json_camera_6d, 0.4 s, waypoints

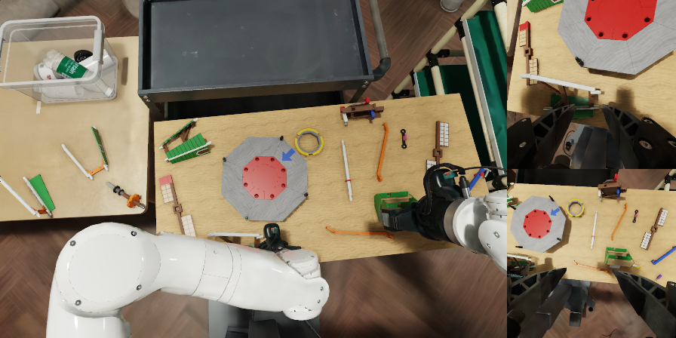R 302 90 591, -9 5 99, 99 -14 10, 75. L 17 203 752, -23 1 97, 97 -13 23, 40. Camera 861, 0 -24 -97
{"right": {"position": [0.302, 0.090, 0.591], "rotation": [-0.141, -0.990, 0.032, 0.986, -0.137, 0.098], "gripper": 0.075}, "left": {"position": [0.017, 0.203, 0.752], "rotation": [-0.125, -0.992, -0.020, 0.965, -0.127, 0.229], "gripper": 0.040}}

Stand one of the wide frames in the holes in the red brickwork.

{"right": {"position": [0.302, 0.090, 0.591], "rotation": [-0.141, -0.990, 0.032, 0.986, -0.137, 0.098], "gripper": 0.075}, "left": {"position": [0.018, 0.204, 0.763], "rotation": [-0.126, -0.992, -0.019, 0.965, -0.127, 0.229], "gripper": 0.033}}
